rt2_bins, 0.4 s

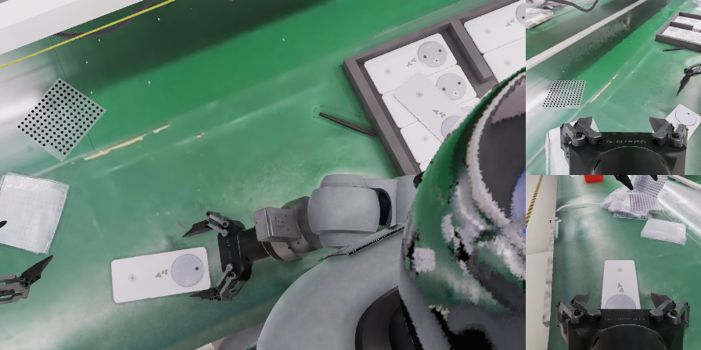R 228 165 54, 21 76 -62, 96 -26 0, 93. L 339 357 152, 40 -68 -62, -86 -51 0, 88. Camera 30 125 1012, 28 -13 -95, -41 -91 0

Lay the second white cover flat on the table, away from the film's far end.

0 127 124 150 129 129 127 21 128 128 128 128 128 128 33
